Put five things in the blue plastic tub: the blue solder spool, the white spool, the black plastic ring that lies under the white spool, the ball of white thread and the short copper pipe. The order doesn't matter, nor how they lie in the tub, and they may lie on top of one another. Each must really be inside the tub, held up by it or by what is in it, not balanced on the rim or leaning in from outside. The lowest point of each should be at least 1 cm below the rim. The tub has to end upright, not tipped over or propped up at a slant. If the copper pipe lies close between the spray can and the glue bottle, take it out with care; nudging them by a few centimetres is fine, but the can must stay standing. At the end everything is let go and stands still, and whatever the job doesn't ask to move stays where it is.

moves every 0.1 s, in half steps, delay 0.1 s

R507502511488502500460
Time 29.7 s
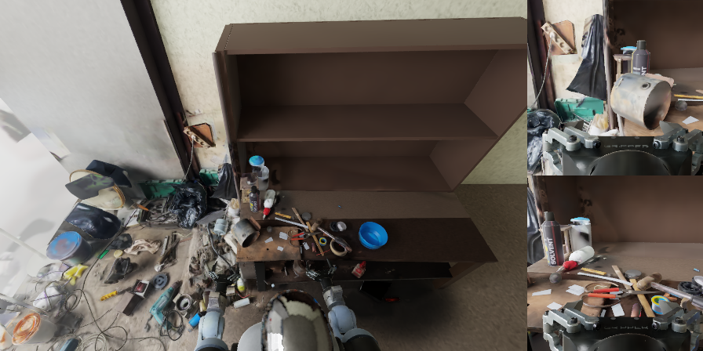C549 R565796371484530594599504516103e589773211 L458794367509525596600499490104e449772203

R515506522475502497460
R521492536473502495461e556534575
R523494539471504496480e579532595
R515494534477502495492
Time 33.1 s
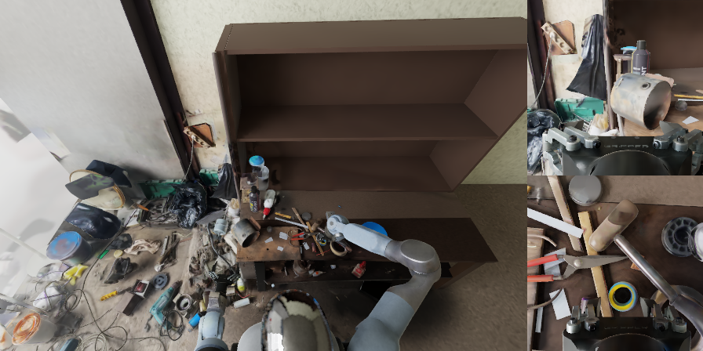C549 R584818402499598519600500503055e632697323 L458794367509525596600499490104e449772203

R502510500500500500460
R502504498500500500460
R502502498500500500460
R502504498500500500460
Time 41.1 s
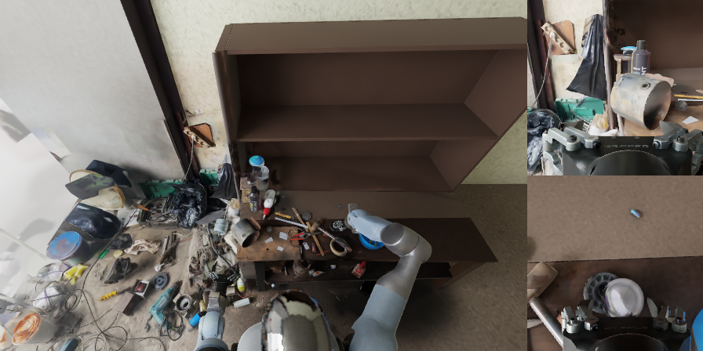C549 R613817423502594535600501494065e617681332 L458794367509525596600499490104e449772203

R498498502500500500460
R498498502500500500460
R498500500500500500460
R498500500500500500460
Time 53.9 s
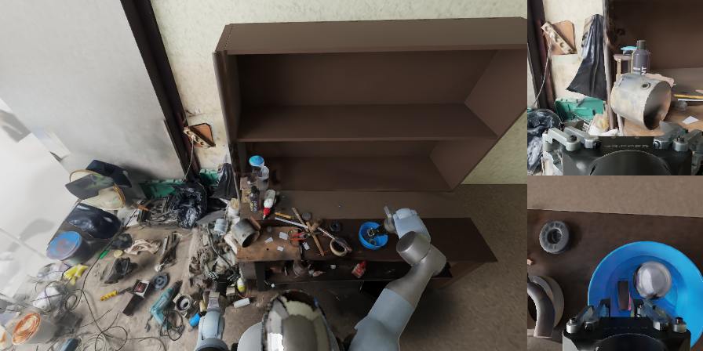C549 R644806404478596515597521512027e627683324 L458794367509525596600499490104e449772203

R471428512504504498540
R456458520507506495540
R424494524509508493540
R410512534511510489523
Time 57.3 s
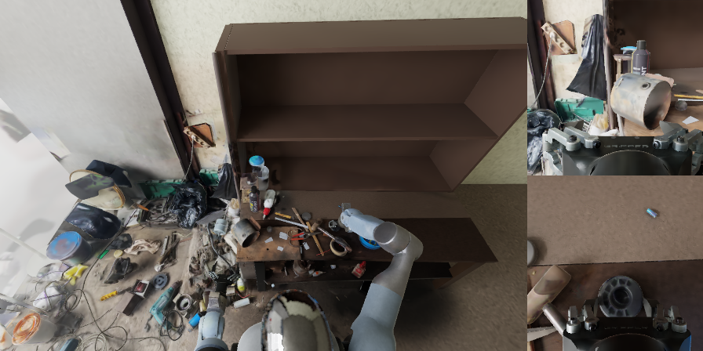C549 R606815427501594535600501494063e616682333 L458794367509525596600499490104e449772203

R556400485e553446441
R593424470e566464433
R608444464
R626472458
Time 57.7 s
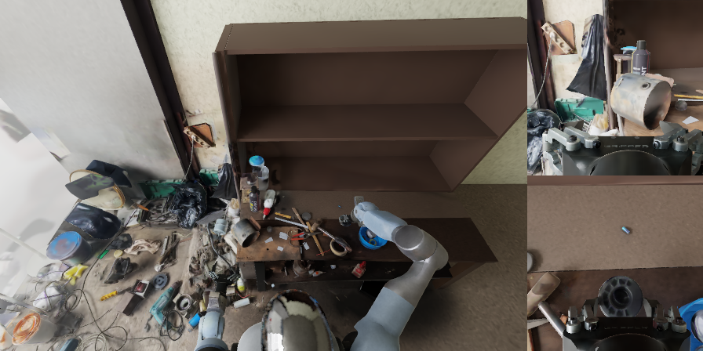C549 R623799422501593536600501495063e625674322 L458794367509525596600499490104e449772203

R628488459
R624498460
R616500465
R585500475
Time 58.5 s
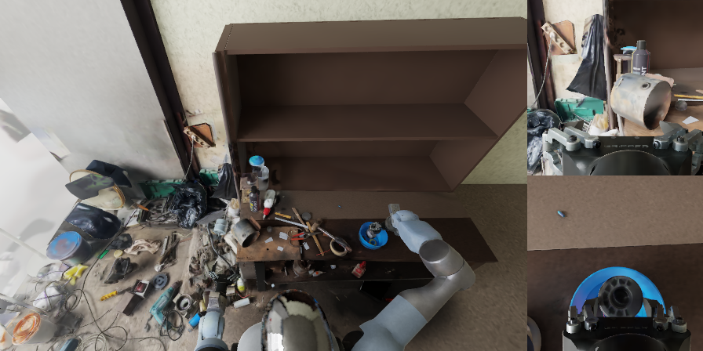C549 R654799411501594535600501494063e635675312 L458794367509525596600499490104e449772203

R500496502
R500496502
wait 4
R500532502
R501564504
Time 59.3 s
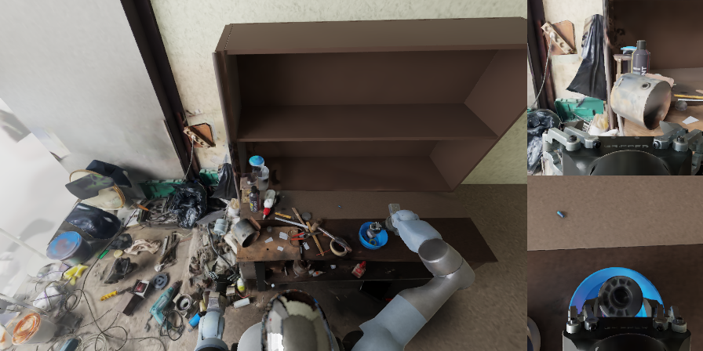C549 R654802412501593536600501494063e634677314 L458794367509525596600499490104e449772203

R499574496
R502560498
R500530500500500500514
R500510500500500500509
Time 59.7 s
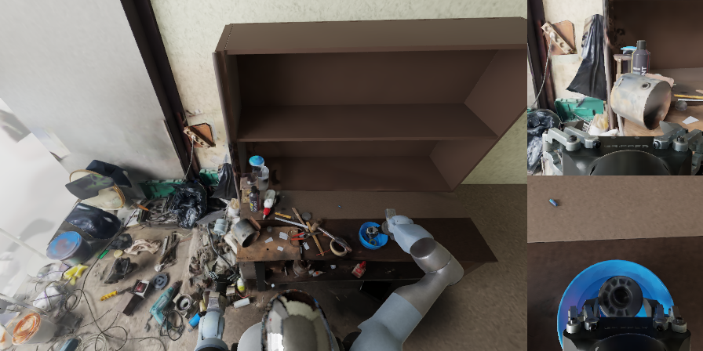C549 R654812411501593535600501494063e633682317 L458794367509525596600499490104e449772203

R500500500500500500507
hold
hold
hold
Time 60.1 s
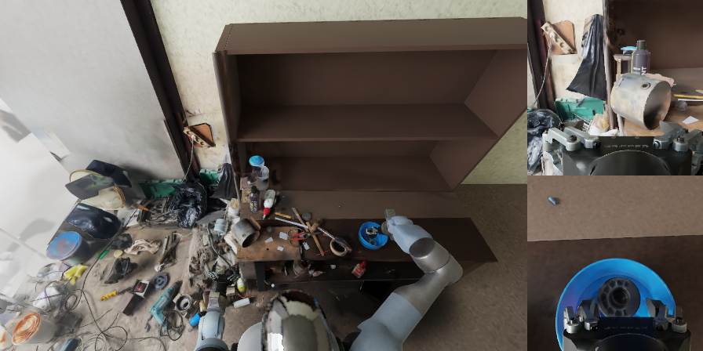C549 R654811411501594535600501494071e634680316 L458794367509525596600499490104e449772203

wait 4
R500470500
R500438500
R485416506502498500481
R470418502500496500481
R428450501500488500486
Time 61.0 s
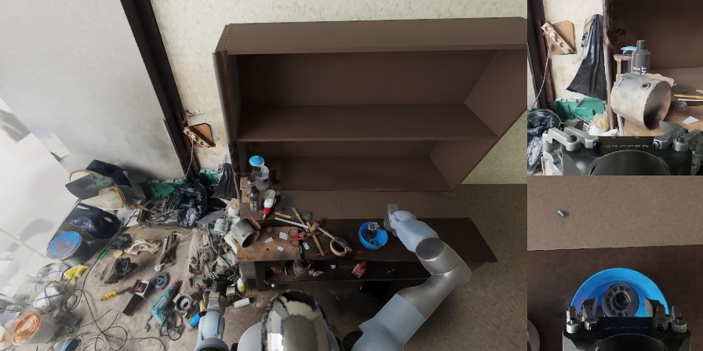C549 R651797412500593535600501495055e633674314 L458794367509525596600499490104e449772203

R398478503502480500500
R369502501500474502500
R365508501500476500500e465476525
R361510502500476500500e461478529
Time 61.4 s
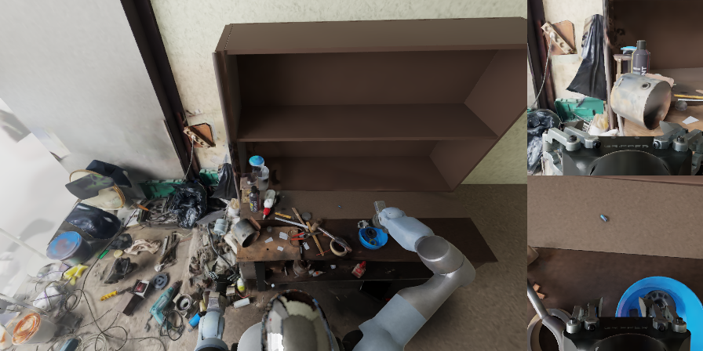C549 R628795413496593536599501510052e630668314 L458794367509525596600499490104e449772203

R363510500500476502500
R367512501500476502500
R365514499500476500500
R365514499500476500500
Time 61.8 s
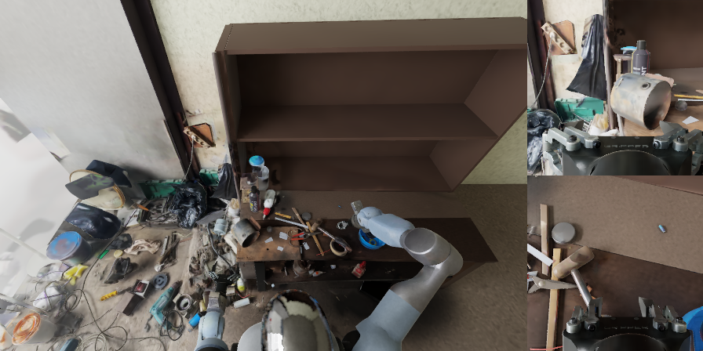C549 R601797414489593536596501527052e622666320 L458794367509525596600499490104e449772203

R363514500500476502500
R367514499500476500500
R367514499500476500500
R365512501500476502500e458518538
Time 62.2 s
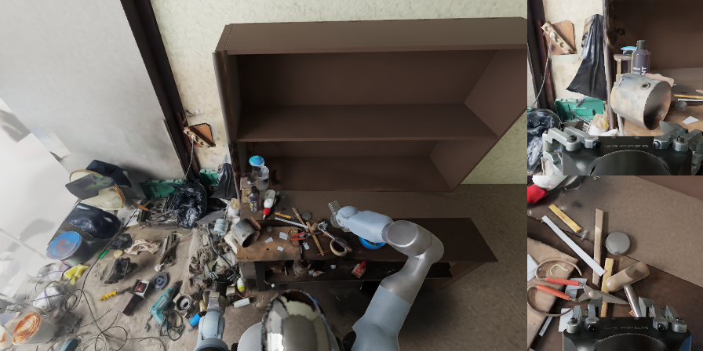C549 R570799415482592534589501545052e611666329 L458794367509525596600499490104e449772203

R367512501500478500500e458522538
R369512503500478500500
R367510503500476502500
R370512505500476500500
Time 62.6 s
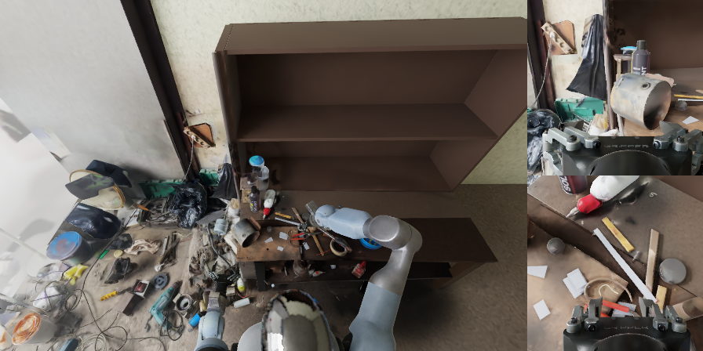C549 R546801415477592531582501558052e601669336 L458794367509525596600499490104e449772203

R370512505500476500500
R378510506500478500500e444532531
R394510506502482500500e453536526
R420508506502486502500
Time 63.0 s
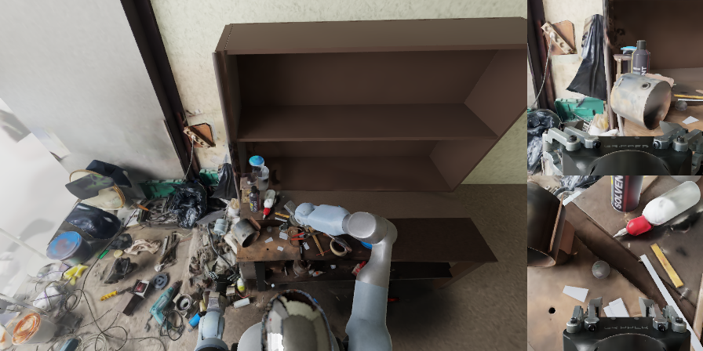C549 R521802416472592527572501570052e589674342 L458794367509525596600499490104e449772203

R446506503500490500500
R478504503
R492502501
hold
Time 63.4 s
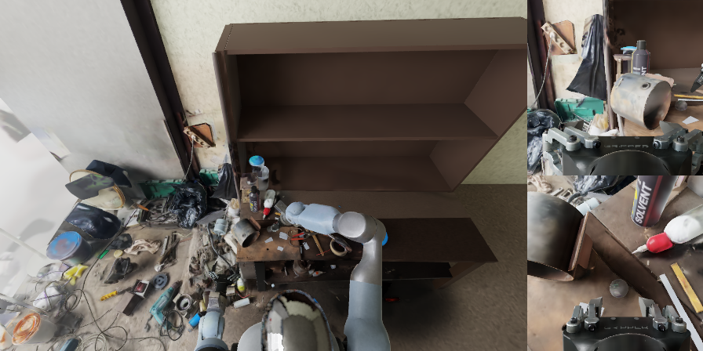C549 R514803416471592526568501573052e584677344 L458794367509525596600499490104e449772203

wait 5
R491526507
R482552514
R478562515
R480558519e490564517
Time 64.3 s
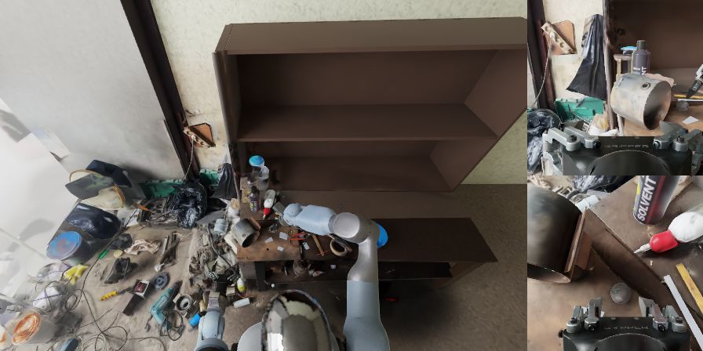C549 R511811418471592525568501573052e581683346 L458794367509525596600499490104e449772203

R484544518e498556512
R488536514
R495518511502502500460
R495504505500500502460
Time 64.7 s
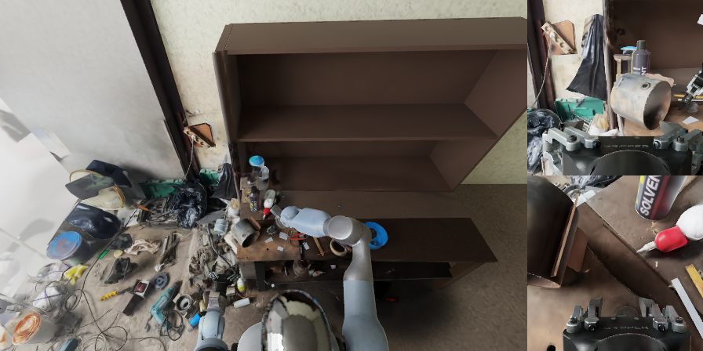C549 R509819420472592526569501573041e579691348 L458794367509525596600499490104e449772203

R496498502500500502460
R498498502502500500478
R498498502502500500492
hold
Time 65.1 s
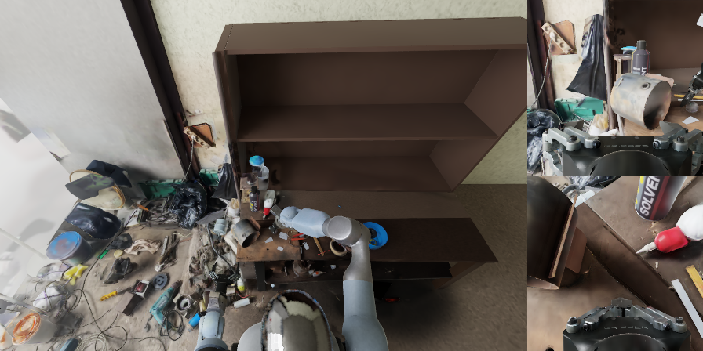C549 R509819420471592526569501573000e580691348 L458794367509525596600499490104e449772203

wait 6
R509478493500500500540
R516456486500500500540
R534448480500500500540
R545454470498500500525
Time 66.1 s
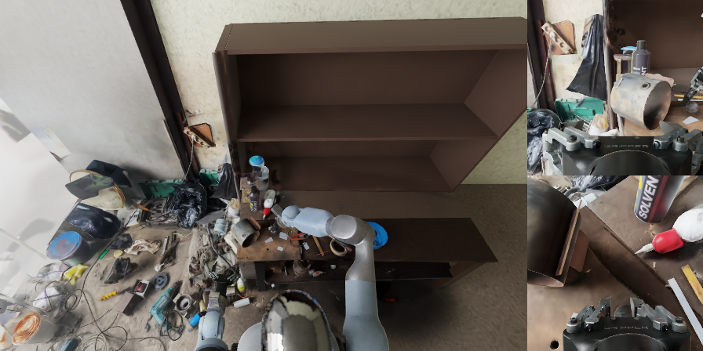C549 R513811417471592526568501573043e585686346 L458794367509525596600499490104e449772203

R545474470498500500512e550472481
R535490477500500498505e537484487
R516500484
R505500493
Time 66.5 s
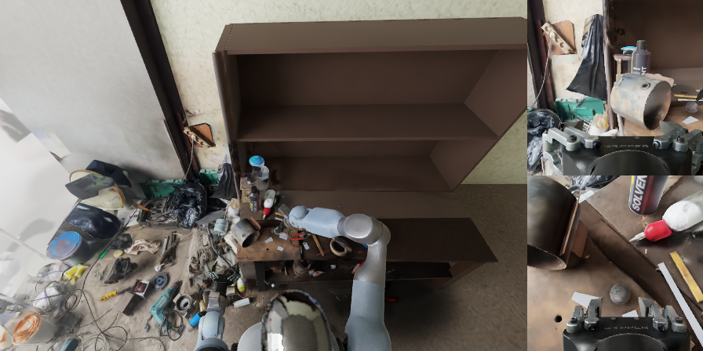C549 R518808414471592526569501573051e590682344 L458794367509525596600499490104e449772203

hold
R504500501
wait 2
R495524509
R488550518
R484558514
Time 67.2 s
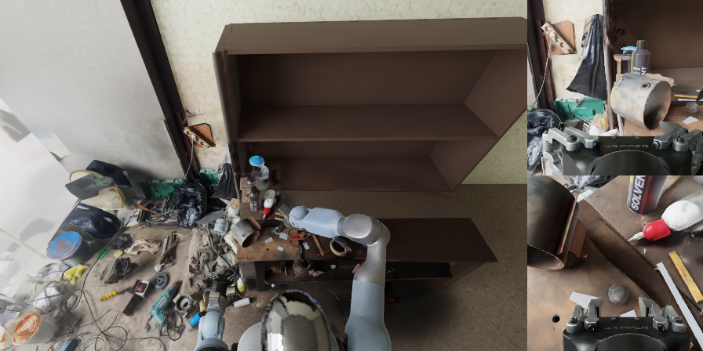C549 R518812416471592526569500573051e589684345 L458794367509525596600499490104e449772203

R485552512
R491526509500500502460
R496510501500500502460
R498502500500500500460
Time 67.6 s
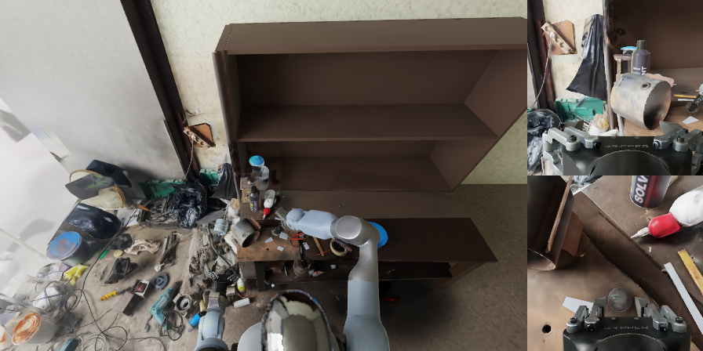C549 R516818417471592526569501573026e586690347 L458794367509525596600499490104e449772203

R498502500500500500474
R498502498500500500474
R498502498500500500474
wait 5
R500470500
R502438500
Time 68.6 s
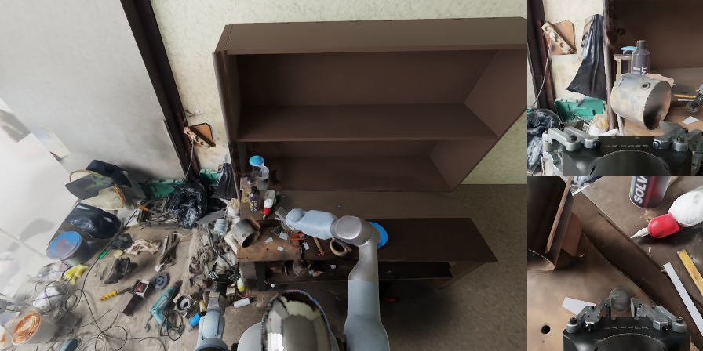C549 R516818417471592526568501573026e587687346 L458794367509525596600499490104e449772203

R524420501500502500490
R544422498500504500490
R583452489498508498490
R611476484496512499490
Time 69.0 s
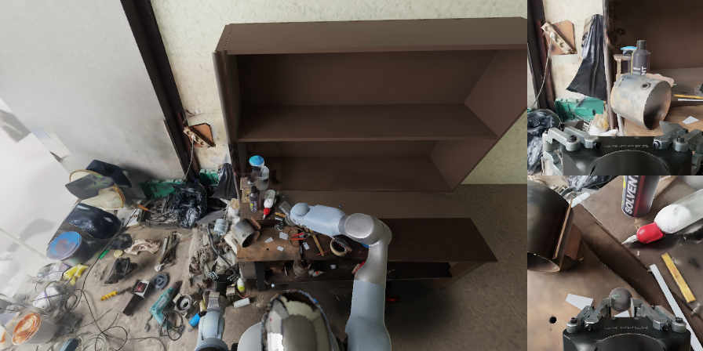C549 R528803416473592527572501570026e596679341 L458794367509525596600499490104e449772203

R630494479494514497490
R628494479496514497490
R627492482496514497490
R630492479496514499490
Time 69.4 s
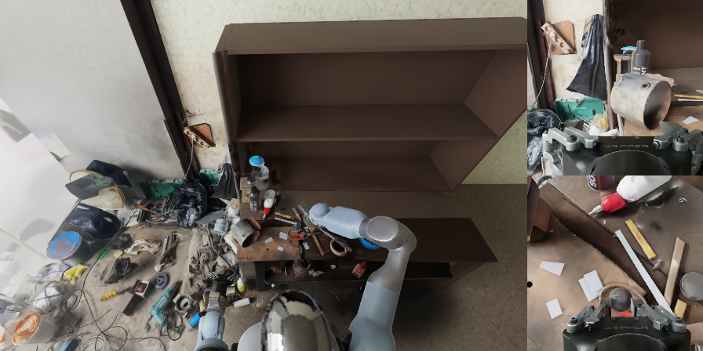C549 R551803413477594526578502563026e608675334 L458794367509525596600499490104e449772203

R629492481496514499490
R629492481496514497490e549480455
R627490484498514496490e541480458
R631490483498514496490
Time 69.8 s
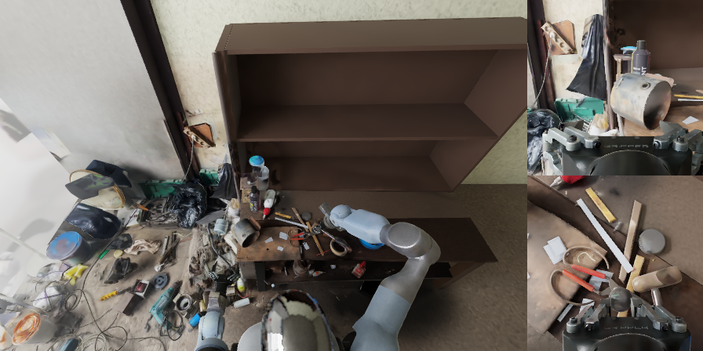C549 R577801409481595525584502555026e620672326 L458794367509525596600499490104e449772203

R631492483496514499490
R631490485496514499490
R633490487498514496490
R631490487498514496490e522490469
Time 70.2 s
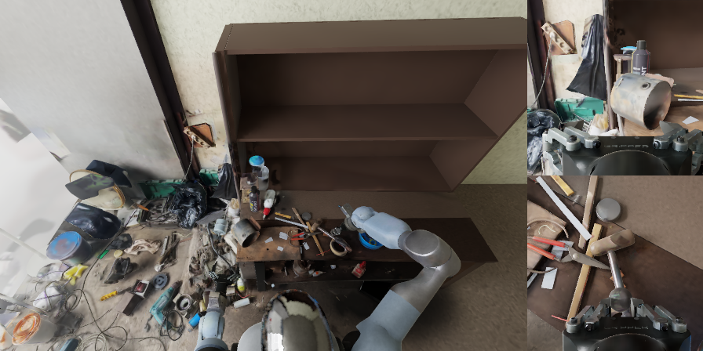C549 R603801405485596524588502547026e628671318 L458794367509525596600499490104e449772203

R633490485498516496490e517492476
R636488489498516496490
R635490487498516498490
R637490486498516496490
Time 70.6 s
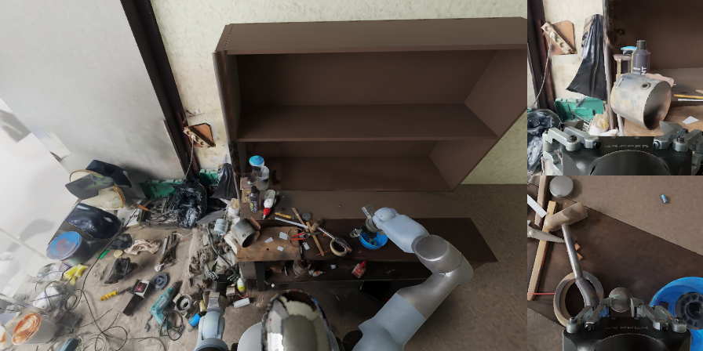C549 R629799402489597523593502538026e632671313 L458794367509525596600499490104e449772203

R627492488498514496490
R614492489498512496490e506510499
R586496491498510498490e501506504
R561496492498508498490
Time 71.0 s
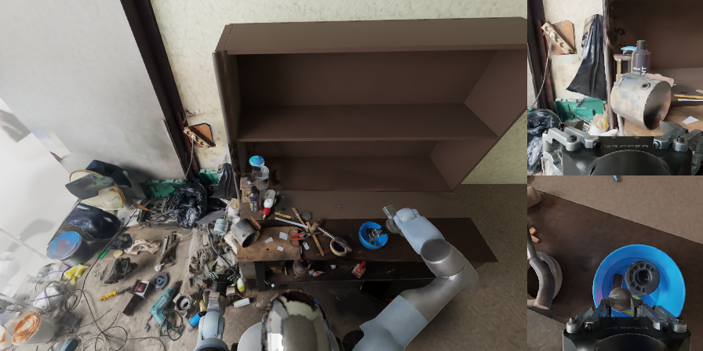C549 R651798399492597521595501530026e634673311 L458794367509525596600499490104e449772203

R528496498
R510498499
hold
hold
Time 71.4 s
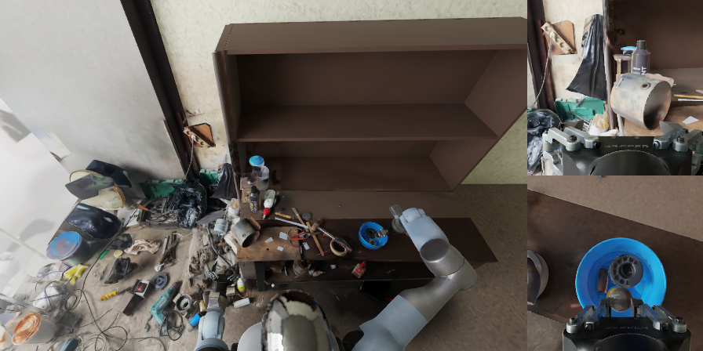C549 R654798399493597521596501528026e634674312 L458794367509525596600499490104e449772203

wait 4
R498524498
R494546497
R496560497
R498558498
R502548500
